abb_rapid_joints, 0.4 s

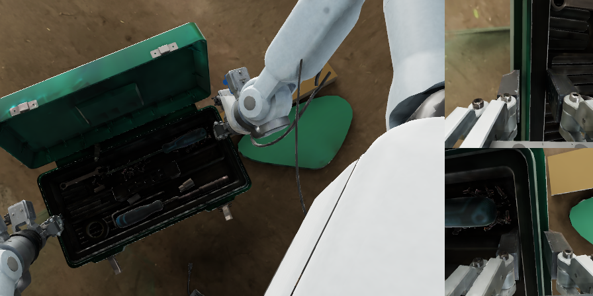R joints -155 -31 65 117 154 26 29, 327 -259 183, 29 5 -96, -58 -79 -22, 22. L joints -12 -51 82 -75 -95 31 5, 546 111 195, 21 -42 -88, -57 -78 23, 22. Camera 141 52 1199, 16 -27 -95, -86 -51 0
T_ROB_R: MoveAbsJ [-155.3,-31.3,65.3,116.9,153.8,25.6,28.5], vmax, fine, tool0;
T_ROB_R: g_MoveTo 21.8;
T_ROB_L: MoveAbsJ [-11.7,-51.0,82.1,-75.2,-95.2,31.2,4.8], vmax, fine, tool0;
T_ROB_L: g_MoveTo 21.7;

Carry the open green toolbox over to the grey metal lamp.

T_ROB_R: MoveAbsJ [-159.0,-35.5,69.9,115.8,155.4,28.3,29.1], vmax, fine, tool0;
T_ROB_R: g_MoveTo 0.2;
T_ROB_L: MoveAbsJ [-13.7,-51.4,86.5,-70.1,-95.1,28.8,11.1], vmax, fine, tool0;
T_ROB_L: g_MoveTo 0.0;
